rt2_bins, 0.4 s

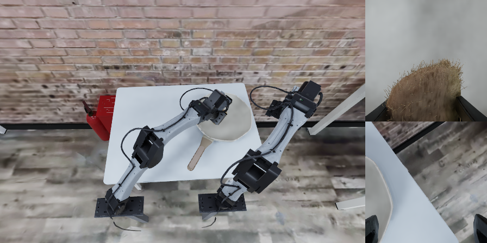R 288 -477 261, 40 -28 -87, -57 -82 0, 87. L 391 -244 135, 42 -48 -77, -75 -66 0, 49. Camera -127 -39 950, 51 -3 -86, -4 -100 1

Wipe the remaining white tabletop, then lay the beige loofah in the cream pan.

0 128 128 128 128 128 128 26 130 125 79 133 133 128 165
